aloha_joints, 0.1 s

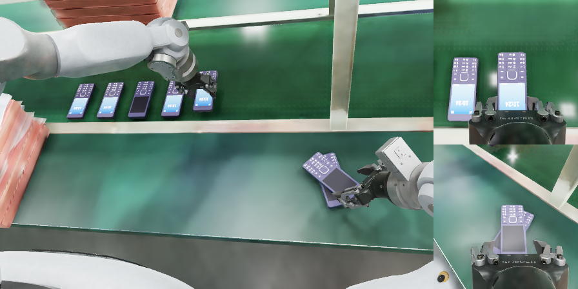R joints -131 -37 34 109 83 13 -1, 408 -258 54, 42 46 -78, 73 -68 0, 74. L joints 157 77 -75 -55 -159 29 -32, 670 106 36, 29 0 -96, 0 -100 0, 54. Camera -2 -214 863, 51 26 -82, 14 -97 -22
[2.742, 1.343, -1.303, -0.955, -2.782, 0.514, -0.562, 0.53, -2.281, -0.652, 0.599, 1.903, 1.452, 0.224, -0.010, 0.73]

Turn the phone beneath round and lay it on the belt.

[2.760, 1.359, -1.304, -0.908, -2.790, 0.554, -0.558, 0.41, -2.303, -0.662, 0.616, 1.891, 1.458, 0.227, -0.007, 0.73]
